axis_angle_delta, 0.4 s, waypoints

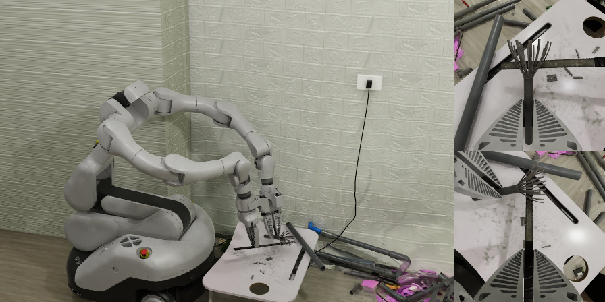R 564 -30 109, 17 10 -98, 72 -69 5, 16. L 610 130 67, 21 -21 -95, -69 -72 0, 16. Camera 1166 -2169 1462, -30 87 -38, 95 32 0

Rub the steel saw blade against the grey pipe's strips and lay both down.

right position: 0.0 0.0 0.1; rotation: 0.94 0.01 -0.34 0.1; gripper: 1.0
left position: -1.8 -1.9 0.1; rotation: -0.83 0.24 0.50 0.5; gripper: 0.0
